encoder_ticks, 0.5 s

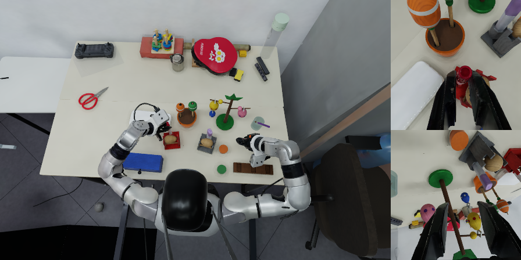R joints -71 -98 43 -5 -53 -73 5, 274 -188 191, 40 41 -82, -34 90 28, 36. L joints -60 68 -26 -12 -58 69 -35, 329 120 149, 40 -58 -71, -81 -58 2, 13. Camera -5 -18 1004, 35 2 -94, 6 -100 0
1242,929,2537,1993,1444,1216,2102,36,1365,2818,1753,1908,1387,2837,1652,13

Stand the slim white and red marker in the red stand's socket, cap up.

1242,929,2537,1993,1444,1216,2102,36,1370,2817,1759,1907,1391,2839,1661,0
